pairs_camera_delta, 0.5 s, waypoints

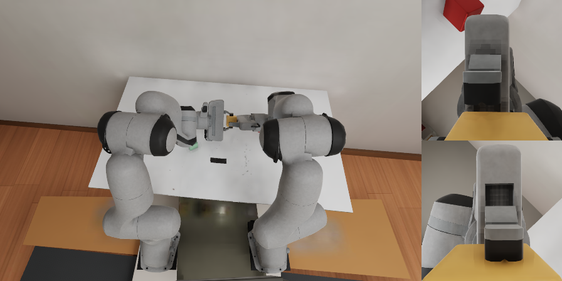R 94 -88 1081, -100 -1 -1, -1 -27 96, 78. L 97 -95 1085, 100 1 0, 1 -96 -27, 47. Camera 1067, 1 -49 -87

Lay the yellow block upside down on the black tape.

R: position x=+60 y=+1 z=+0 rotation rx=-0.5 ry=+6.1 rz=-3.2 grip=-1 | L: position x=-10 y=+4 z=-1 rotation rx=-2.6 ry=-5.8 rz=+0.8 grip=-6
